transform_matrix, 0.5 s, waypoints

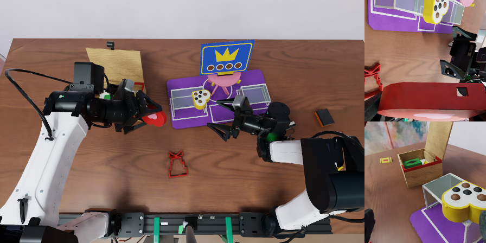R 339 -79 142, 37 92 -13, 91 -39 -15, 92. L 298 119 231, 20 -73 -65, 23 -61 76, 68. Camera 67 36 793, 35 -1 -94, 0 -100 1
right matrix: 0.188 0.909 0.372 0.339 0.058 -0.389 0.920 -0.079 0.980 -0.151 -0.126 0.142; gripper: 0.092
left matrix: 0.952 0.232 0.199 0.298 0.301 -0.608 -0.735 0.119 -0.050 0.760 -0.649 0.231; gripper: 0.068

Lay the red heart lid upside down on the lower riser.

right matrix: 0.349 0.922 0.167 0.291 0.011 -0.182 0.983 -0.067 0.937 -0.341 -0.074 0.201; gripper: 0.093
left matrix: 0.971 -0.089 0.222 0.295 0.104 -0.677 -0.728 0.103 0.216 0.730 -0.648 0.227; gripper: 0.027
